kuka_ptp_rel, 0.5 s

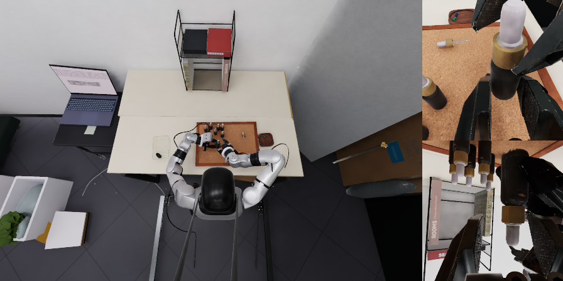R joints -106 -57 113 -40 -71 15 51, 306 -9 151, 76 40 -52, -49 87 -4, 40. L joints -53 36 -35 22 -30 11 -72, 304 -1 106, -8 -92 -38, -100 8 1, 22. Camera -28 23 1045, 36 2 -93, 1 -100 -1

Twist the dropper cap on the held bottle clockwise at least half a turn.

R: PTP_REL {A1 -2.59, A2 -7.99, A3 3.39, A4 12.38, A5 -8.58, A6 -8.72, A7 -37.21}
R: GRIP(40.5)
L: GRIP(0.0)
